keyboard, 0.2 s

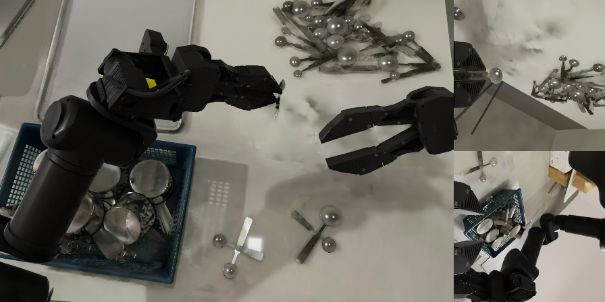R 152 552 194, -93 29 -20, -35 -62 71, 37. L 72 594 310, 85 52 13, 41 -78 47, 13. Camera 782, 0 95 33, 100 0 0

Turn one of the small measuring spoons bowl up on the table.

R> d2 f17 s18 q1 l6 L> a1 f16 w6 i4 e3 j6 x13
